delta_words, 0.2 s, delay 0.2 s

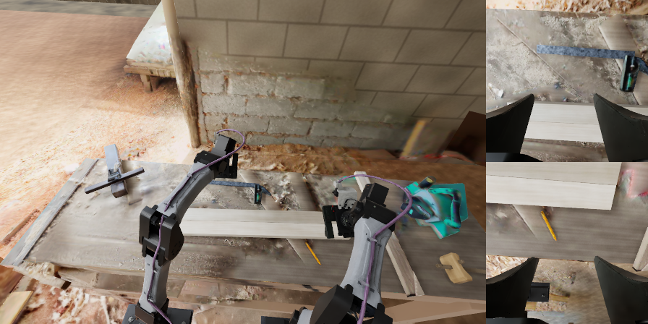R 350 692 302, 2 91 42, 100 -5 5, 86. L -79 697 555, -5 75 65, 100 6 0, 86. Camera 894, 2 75 67, 100 -3 0

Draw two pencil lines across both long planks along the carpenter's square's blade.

R right 1 up 46 away 4 tipaway 9 cw 7 tipleft 3 open 1 L left 106 up 60 near 53 tipnear 1 cw 4 tipright 1 open 1
